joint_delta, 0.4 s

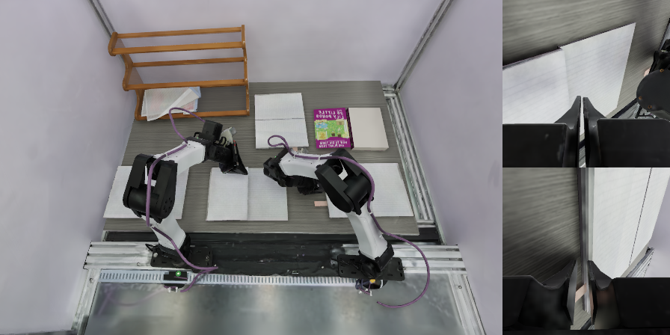R joints 48 127 82 -71 45 48, 265 -166 18, 31 -70 -64, 5 -66 75, 11. L joints -14 99 57 -22 33 -29, 307 116 61, 21 -63 -75, 5 -76 65, 0. Camera -154 23 949, 47 7 -88, 6 -100 -5

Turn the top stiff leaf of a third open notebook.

R502496527384536547501
